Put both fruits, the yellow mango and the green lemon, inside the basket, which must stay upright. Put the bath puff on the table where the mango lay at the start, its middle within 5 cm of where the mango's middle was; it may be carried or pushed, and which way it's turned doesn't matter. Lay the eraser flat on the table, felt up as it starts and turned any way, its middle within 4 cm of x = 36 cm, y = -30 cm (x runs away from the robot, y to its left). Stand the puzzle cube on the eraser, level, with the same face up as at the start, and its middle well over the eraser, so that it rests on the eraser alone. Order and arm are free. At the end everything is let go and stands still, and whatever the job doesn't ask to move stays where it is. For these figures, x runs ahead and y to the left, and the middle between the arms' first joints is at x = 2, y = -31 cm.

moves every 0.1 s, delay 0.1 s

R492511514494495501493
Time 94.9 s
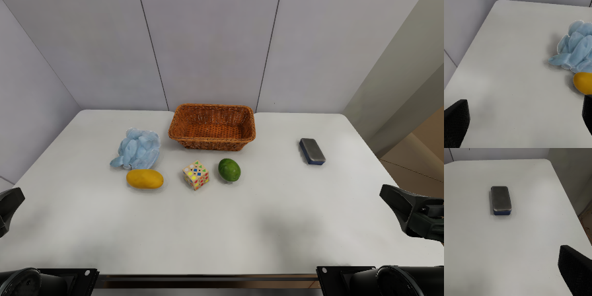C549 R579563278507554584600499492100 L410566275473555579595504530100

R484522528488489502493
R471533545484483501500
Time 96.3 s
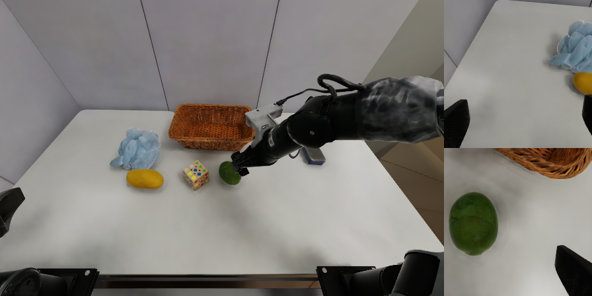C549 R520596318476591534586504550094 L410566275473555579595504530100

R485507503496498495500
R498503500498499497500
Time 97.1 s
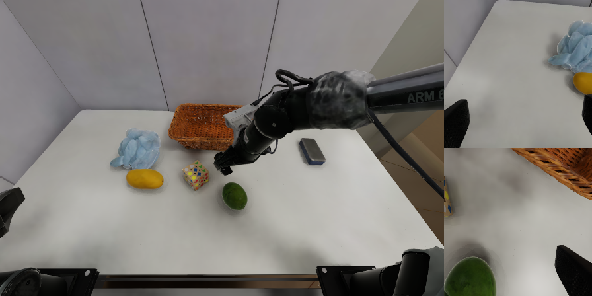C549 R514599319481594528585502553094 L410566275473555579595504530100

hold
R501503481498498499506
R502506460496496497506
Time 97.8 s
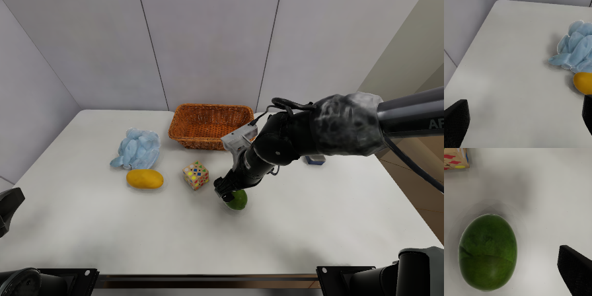C549 R515605303484597520581501559098 L410566275473555579595504530100

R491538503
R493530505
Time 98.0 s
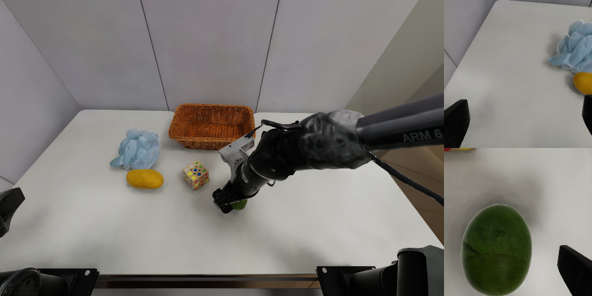C549 R514611301484597520580501560098 L410566275473555579595504530100

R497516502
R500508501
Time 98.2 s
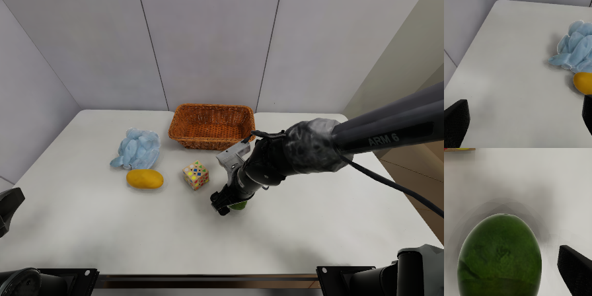C549 R512616302484597520580501560098 L410566275473555579595504530100

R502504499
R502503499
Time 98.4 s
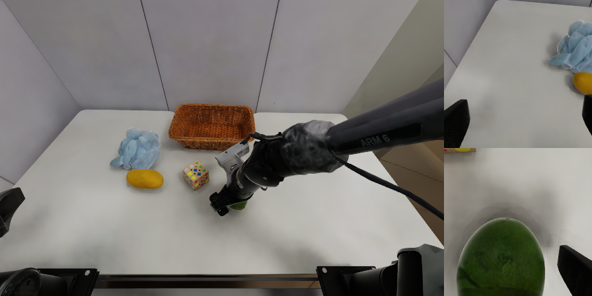C549 R512616302483596520580501560098 L410566275473555579595504530100

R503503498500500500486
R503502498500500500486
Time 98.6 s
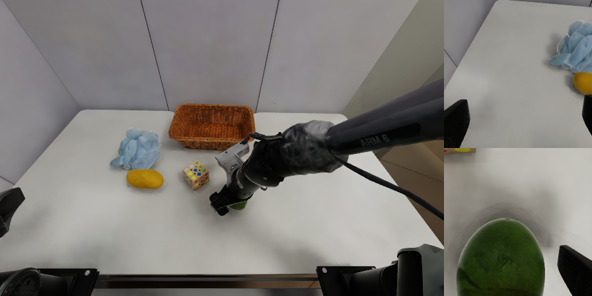C549 R512617302483596520580501560096 L410566275473555579595504530100

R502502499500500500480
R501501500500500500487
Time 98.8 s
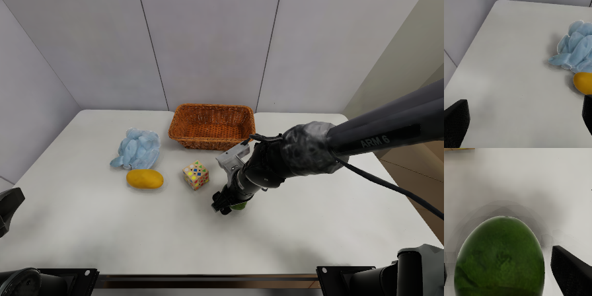C549 R513617302483596520580501560083 L410566275473555579595504530100

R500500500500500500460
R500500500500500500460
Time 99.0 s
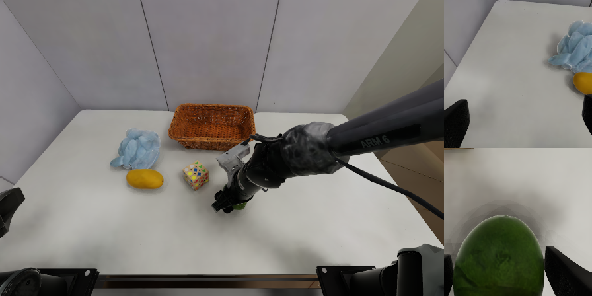C549 R513617302483596520580501560068 L410566275473555579595504530100

R500500500500500500460
R500500500500500500460
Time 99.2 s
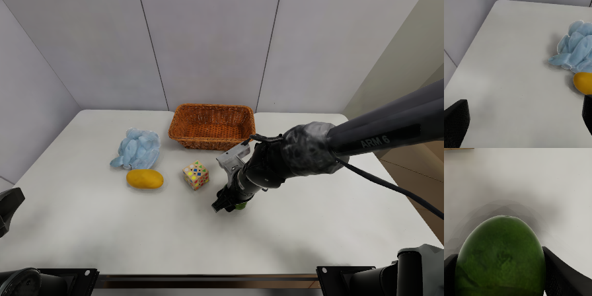C549 R513617302483596520580501560061 L410566275473555579595504530100

R500500500500500500460
R500500500500500500460
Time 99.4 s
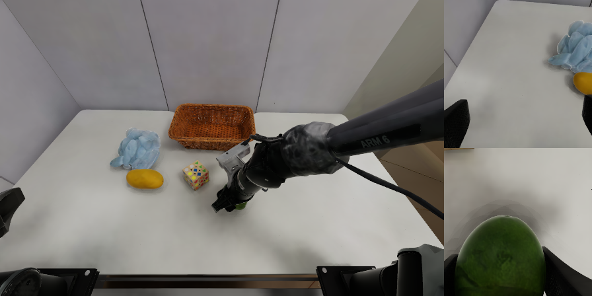C549 R513617302483596520580501560061 L410566275473555579595504530100

R500482502500501500490 L504505506495507504476
R500465505500503499490 L508511511490513508476
